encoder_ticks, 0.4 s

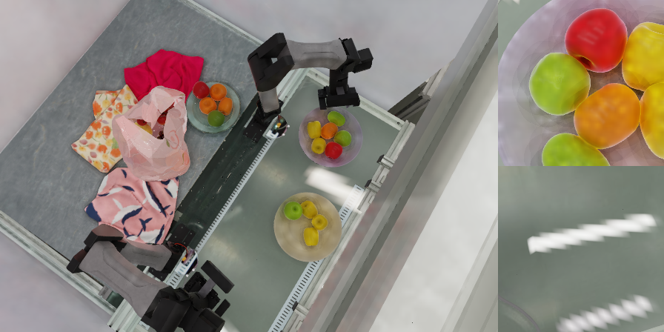R joints 2 63 72 -84 4 -82, 193 -353 202, 25 -6 -97, 96 -11 26, 74. L joints 50 81 59 -66 35 108, 210 455 93, 46 -36 -82, -80 -56 -20, 74. Camera 170 -58 1053, -10 16 -98, 84 55 0
2069,2770,2869,1094,2089,1115,74,2614,2974,2723,1292,2450,3275,74

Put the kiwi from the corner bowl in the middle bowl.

2069,2770,2869,1094,2089,1115,74,2544,3004,2626,1476,2430,3170,73
